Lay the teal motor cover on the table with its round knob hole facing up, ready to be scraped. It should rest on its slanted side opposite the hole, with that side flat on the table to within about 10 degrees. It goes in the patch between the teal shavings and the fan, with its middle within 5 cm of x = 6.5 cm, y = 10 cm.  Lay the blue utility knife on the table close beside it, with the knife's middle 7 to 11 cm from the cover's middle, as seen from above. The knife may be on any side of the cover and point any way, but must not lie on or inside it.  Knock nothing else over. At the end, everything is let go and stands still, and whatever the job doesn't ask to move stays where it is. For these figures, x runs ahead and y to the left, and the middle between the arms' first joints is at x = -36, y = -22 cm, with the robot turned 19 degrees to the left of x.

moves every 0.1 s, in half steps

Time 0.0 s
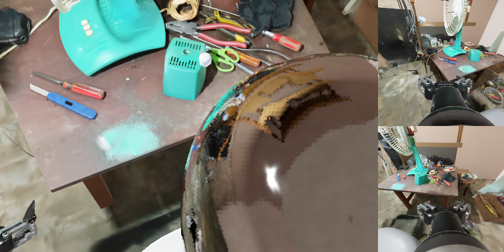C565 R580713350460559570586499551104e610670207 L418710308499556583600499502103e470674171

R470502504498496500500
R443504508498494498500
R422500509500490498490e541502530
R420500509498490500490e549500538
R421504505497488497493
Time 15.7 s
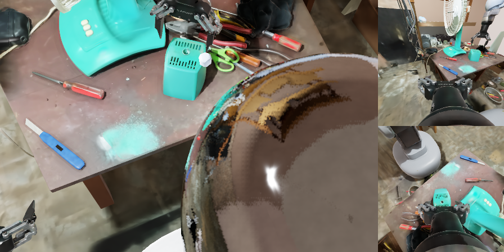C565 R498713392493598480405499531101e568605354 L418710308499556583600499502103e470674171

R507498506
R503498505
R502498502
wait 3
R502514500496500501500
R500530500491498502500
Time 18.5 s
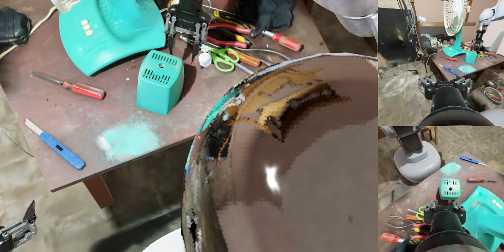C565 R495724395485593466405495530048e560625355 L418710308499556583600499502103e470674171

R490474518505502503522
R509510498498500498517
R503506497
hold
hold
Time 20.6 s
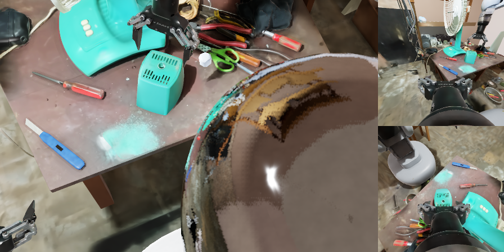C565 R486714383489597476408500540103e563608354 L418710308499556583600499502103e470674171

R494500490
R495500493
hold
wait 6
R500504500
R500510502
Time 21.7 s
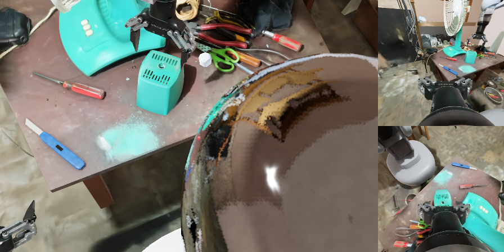C565 R485714382490597477409500541103e563608354 L418710308499556583600499502103e470674171

R500512500498502502500
R500514500
R500514502
R502514502498500502500
R500514500495500503500
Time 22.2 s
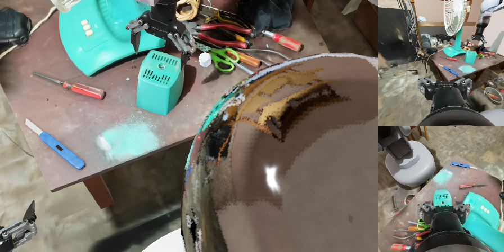C565 R485717382489596476409500541103e562610354 L418710308499556583600499502103e470674171

R500510500
R500510500
R500510500498500502500
R500514500496500501500
R500512500
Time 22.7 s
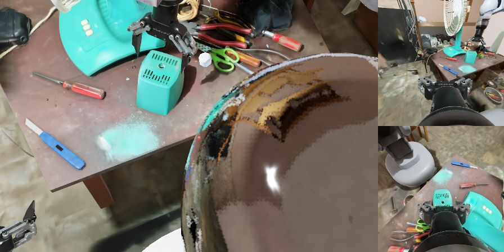C565 R485719383488596474409500542103e562613355 L418710308499556583600499502103e470674171

R498512500496500501500e503522503
R498512498e503524503
R498514498495500503500
R502508500
R502510502
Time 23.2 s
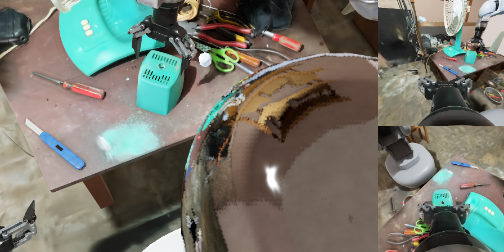C565 R485722383487595472409500541103e562617355 L418710308499556583600499502103e470674171

R500510500495502503500
R500514498
R502514498
R502512498496500501500
R500514500
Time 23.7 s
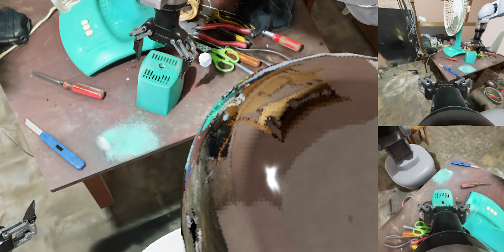C565 R485725383486594469409500542103e561619355 L418710308499556583600499502103e470674171

R500514500496500501500
R498512498
R500512500495500503500
R498514498
R500516498495500503500
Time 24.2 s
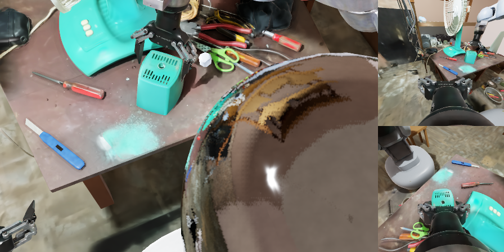C565 R485728383484593467409500542103e560623355 L418710308499556583600499502103e470674171

R498512498
R500512500
R500512498496500501500
R500514498
R500510500498500502460
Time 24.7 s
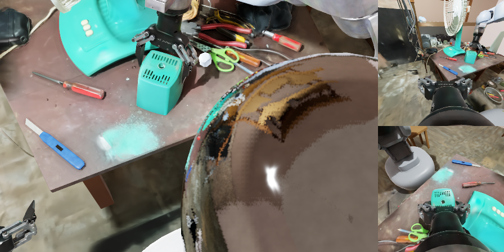C565 R485731383484592465409500541098e559626355 L418710308499556583600499502103e470674171

R498504500498500502460
R498500498498500502460
R498500498498500502460
R501502496500500500460
R500502498500500500460
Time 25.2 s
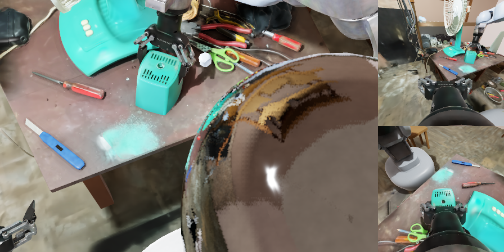C565 R485731382483592464409500541091e559626355 L418710308499556583600499502103e470674171

hold
hold
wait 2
R499478496504496499490
R495456493509494498490
R486446489520484494490
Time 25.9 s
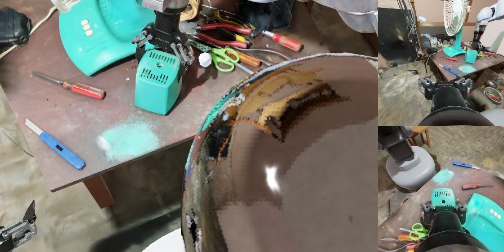C565 R484726382486594468408499538091e560621355 L418710308499556583600499502103e470674171

R484454482528478492490
R478464470530474492490
R478468469530472494490
R480474471530474496490e505462495
R482478471530474496490e507474497
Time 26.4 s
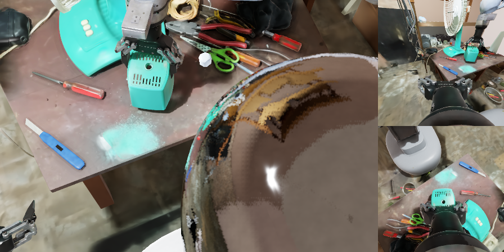C565 R480719377496600493402497517091e560607354 L418710308499556583600499502103e470674171

R476482468529474500490
R476482472531474501490
R477486472531474501490
R478490470531474501490e500496500
R479492473530476503490e505508503
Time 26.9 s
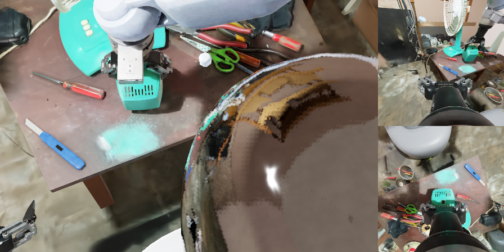C565 R474715373494598520400495494091e560602353 L418710308499556583600499502103e470674171

R476496468527476506490
R480496471529474507490
R481496475529474507490
R479496473529474509490e503516505
R481496477529476509490e506528508
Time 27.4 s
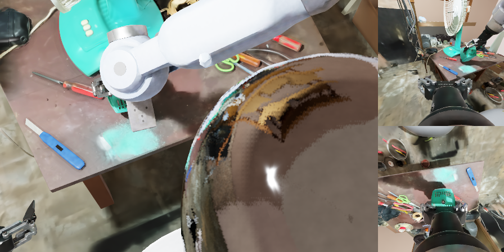C565 R468714368480588543405493471091e559602353 L418710308499556583600499502103e470674171

R482502469524476510490
R481502475526476512490
R481502475526476512490e503526505
R481500477526474514490e508538508
R482504478523476515490
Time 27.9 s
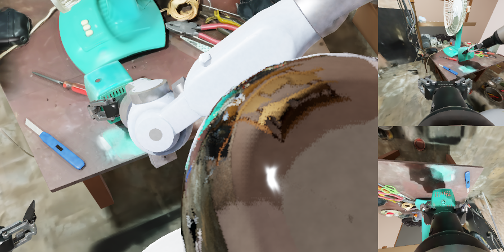C565 R462713364459572557414491449091e560609354 L418710308499556583600499502103e470674171

R484504482525476516490
R482506482523476517490e517550508
R482508480523476517490e528566510
R491512486520480519490
R485510486520478521490
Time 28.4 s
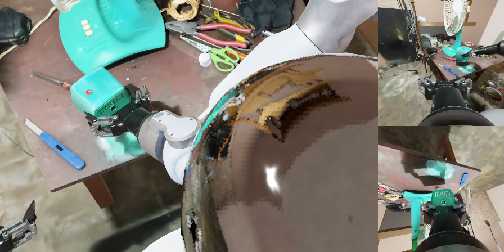C565 R456713360435549559429491430091e563619355 L418710308499556583600499502103e470674171

R484512490518478520490e534562502
R483514494520478521490e547578500
R486520499518480522490
R482522500516478522490
R483524504517478524490e544582487
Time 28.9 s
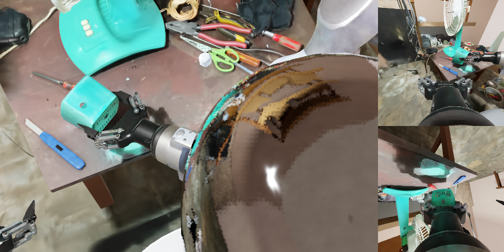C565 R450715357415523548449491414091e569634354 L418710308499556583600499502103e470674171

R484526509517480524490e571612475
R497526512507492514490
R497518512504496509490
R491508504504494509490e527548481
R496518507503496507490e534552477
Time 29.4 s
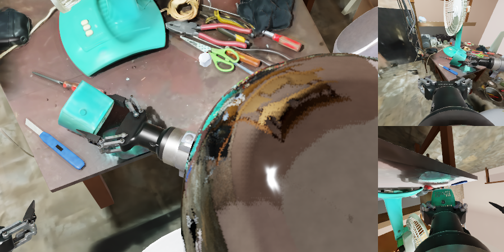C565 R447720357409510540459491409091e580652350 L418710308499556583600499502103e470674171

R498516508503498505490
R497510505503496505490
R495506505503496507490e523538479
R493508503503496507490e528548474
R501514506501498504490
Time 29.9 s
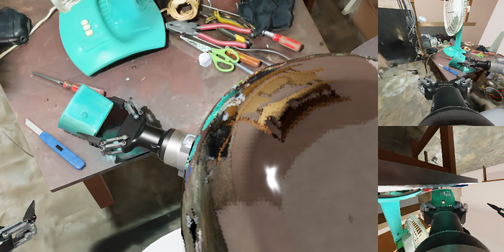C565 R446724357407506537463491408091e584661345 L418710308499556583600499502103e470674171

R501506506
R499496506e516520485
R498494502e515518487
R501498504
hold
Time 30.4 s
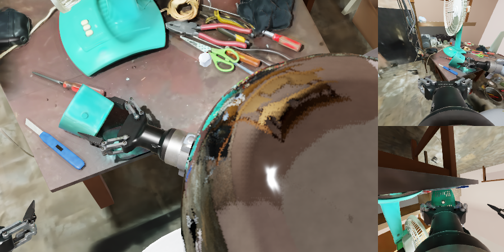C565 R446724358407505537463491408091e587665342 L418710308499556583600499502103e470674171

R500496502
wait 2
R500502502503500505490
R500508502505500507490
R500514498e515542471
R499514496e524544466
R503514503
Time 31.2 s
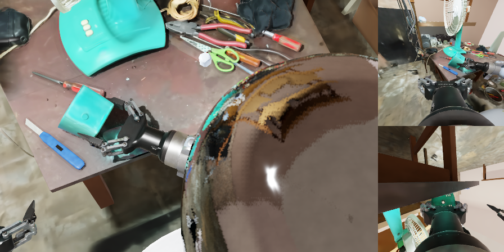C565 R446725358407501537463492407091e589671338 L418710308499556583600499502103e470674171

R502514502
R500512500e514532472
R500518498e520540464
R506518499
R500500500500500500490
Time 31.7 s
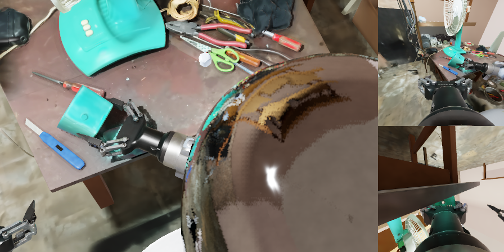C565 R445726358407499537464492407091e591676334 L418710308499556583600499502103e470674171

hold
hold
hold
R502502500500500500514
R502502500500500500513
R500502500500500500512
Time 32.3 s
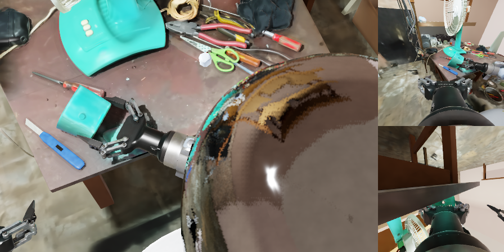C565 R446726358407499536464492407101e591676334 L418710308499556583600499502103e470674171

hold
hold
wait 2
R513500495
R527500490
R545502483e555516465
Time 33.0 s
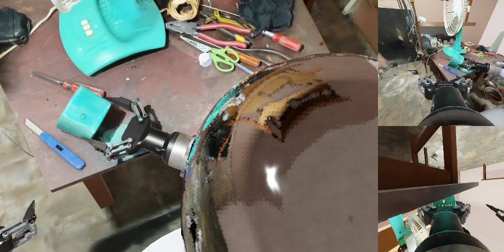C565 R449726357407499536464493407103e595676332 L418710308499556583600499502103e470674171

R553502475e566520453
R563496475
R557484474
R546480479e557500466
R538484478e550506458
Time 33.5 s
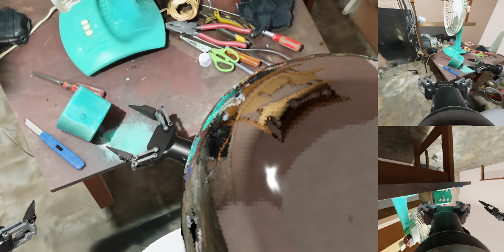C565 R462724351407499536464493407103e610676324 L418710308499556583600499502103e470674171

R532486485
R525486489
R521486490
R518490492e527506469
R514494493e524512464
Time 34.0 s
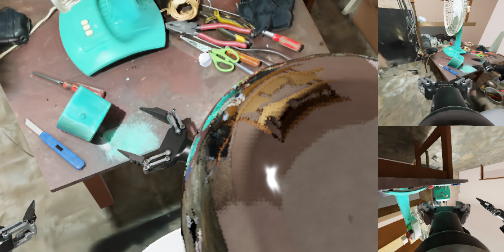C565 R468721349407499536464493407103e617676318 L418710308499556583600499502103e470674171

R513496495
R511494496
R511494496
R512494494e515506477
R509494496e514510472
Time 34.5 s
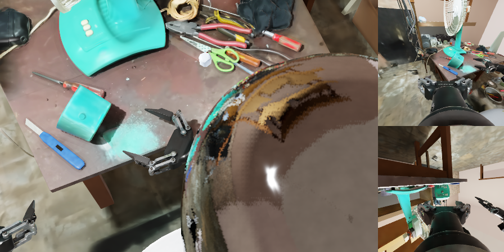C565 R471720348407499536464492407103e620677314 L418710308499556583600499502103e470674171

R504498499
hold
hold
hold
hold
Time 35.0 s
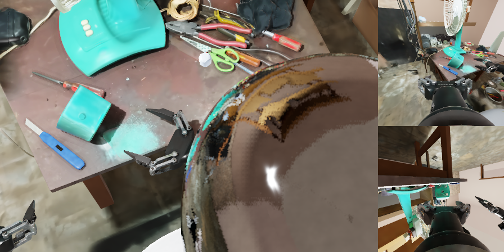C565 R471720348407499537464492407103e621678313 L418710308499556583600499502103e470674171

hold
hold
hold
hold
hold
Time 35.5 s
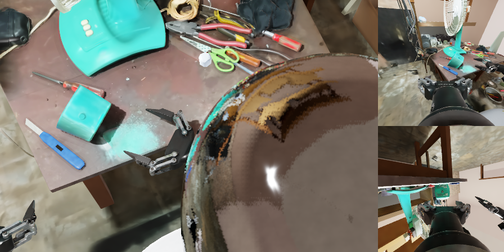C565 R471720348407499536464492407103e621678312 L418710308499556583600499502103e470674171

hold
hold
hold
hold
hold
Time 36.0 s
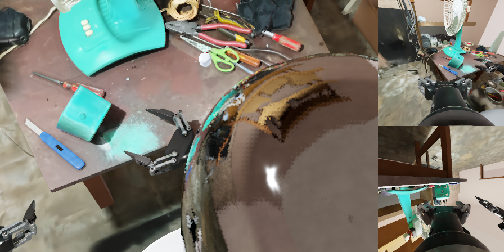C565 R471720348407499536464492407103e621678312 L418710308499556583600499502103e470674171

done
